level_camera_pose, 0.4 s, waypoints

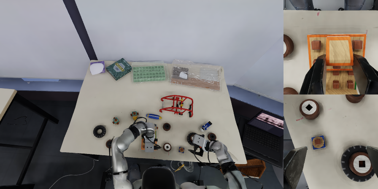R 293 910 163, -54 79 28, 43 -3 90, 80. L 42 938 166, 0 96 -28, -100 1 3, 31. Camera 1021, 0 88 48, 100 0 0
R573728291446579528543497590080 L510735291500596472400501503031

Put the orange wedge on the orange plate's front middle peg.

R573728291446579528543497590081 L510737291500596471400501503017
